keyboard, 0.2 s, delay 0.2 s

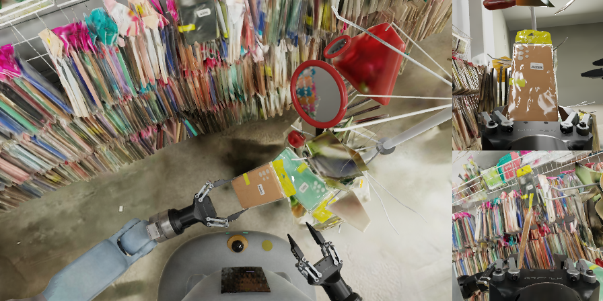R 172 858 -5, -52 4 85, 82 31 48, 56. L 37 922 90, 91 -17 38, 39 10 -91, 82. Camera 1536, 0 98 22, 100 0 0

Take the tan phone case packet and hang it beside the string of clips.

R> a6 w1 x1 L> d3 s1 q1 l1 x24
